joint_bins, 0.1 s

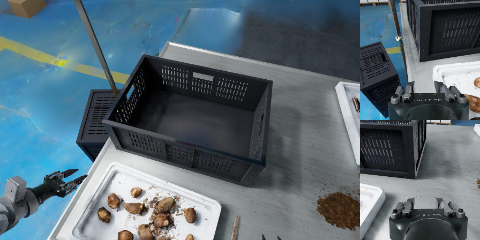R joints -113 69 70 131 19 -41 -34, 330 -378 125, 77 14 -63, 18 -98 0, 44. L joints 123 -62 -58 -139 -35 41 5, 331 295 116, 75 -16 -65, -19 -98 1, 44. Camera 184 -133 869, 53 17 -83, 31 -95 0

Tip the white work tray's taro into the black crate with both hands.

124 122 121 132 138 129 143 108 129 136 132 128 119 125 117 108
